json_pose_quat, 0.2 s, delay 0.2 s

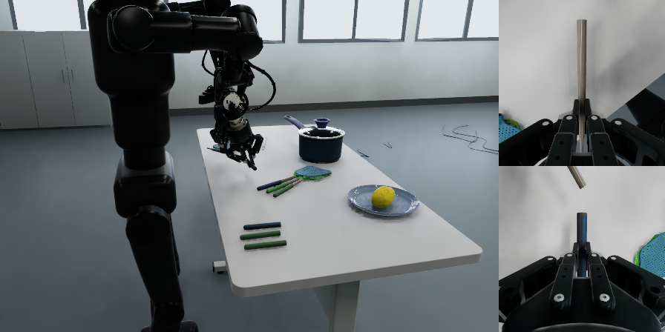R 320 29 52, 32 32 -89, 92 12 38, 12. L 252 179 54, -5 5 -100, -73 -68 0, 9. Camera 69 -1220 509, 18 92 -35, 98 -19 0
{"right": {"position": [0.320, 0.029, 0.052], "rotation": [0.023, 0.622, 0.747, 0.233], "gripper": 0.012}, "left": {"position": [0.252, 0.179, 0.054], "rotation": [0.013, -0.916, 0.399, 0.032], "gripper": 0.009}}

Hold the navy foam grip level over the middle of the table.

{"right": {"position": [0.316, 0.034, 0.052], "rotation": [0.021, 0.621, 0.748, 0.234], "gripper": 0.000}, "left": {"position": [0.254, 0.156, 0.057], "rotation": [0.015, -0.915, 0.402, 0.029], "gripper": 0.000}}
